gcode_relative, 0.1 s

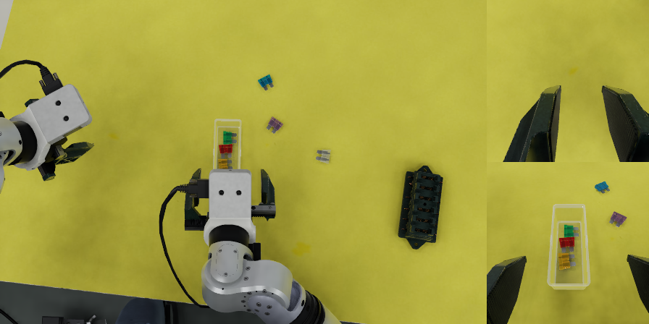R 288 5 57, 84 6 -54, 7 -100 0, 79. L 320 199 94, 33 -44 -83, -84 -54 -5, 31. Camera 106 -26 992, 21 2 -98, 8 -100 0

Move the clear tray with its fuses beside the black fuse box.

T1 G91 G1 X3.0 Y1.4 Z-6.3 A-0.2 B0.0 C-0.2 S79.7
T2 G91 G1 X0.0 Y0.0 Z0.0 A0.0 B0.0 C0.0 S31.3
